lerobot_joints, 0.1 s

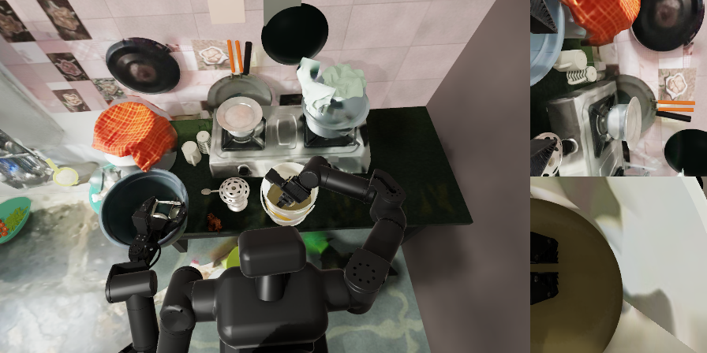R joints -76 -40 85 -101 -104 66 -30, 433 -77 67, 18 22 -96, 76 -65 0, 10. L joints 33 18 53 -158 46 55 -22, 372 334 306, 93 -25 -27, -26 -97 -1, 108. Camera -97 5 1289, 48 -1 -88, -6 -100 -2
{"right_j1.pos": -75.7, "right_j2.pos": -39.7, "right_j3.pos": 84.6, "right_j4.pos": -101.1, "right_j5.pos": -104.1, "right_j6.pos": 65.7, "right_j7.pos": -30.3, "right_grip.pos": 9, "left_j1.pos": 32.5, "left_j2.pos": 17.6, "left_j3.pos": 53.2, "left_j4.pos": -158.2, "left_j5.pos": 45.9, "left_j6.pos": 55.4, "left_j7.pos": -22.4, "left_grip.pos": 100}

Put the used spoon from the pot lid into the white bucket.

{"right_j1.pos": -74.7, "right_j2.pos": -39.3, "right_j3.pos": 85.2, "right_j4.pos": -100.4, "right_j5.pos": -102.2, "right_j6.pos": 64.8, "right_j7.pos": -29.2, "right_grip.pos": 2, "left_j1.pos": 32.5, "left_j2.pos": 17.6, "left_j3.pos": 53.2, "left_j4.pos": -158.2, "left_j5.pos": 45.9, "left_j6.pos": 55.4, "left_j7.pos": -22.4, "left_grip.pos": 100}
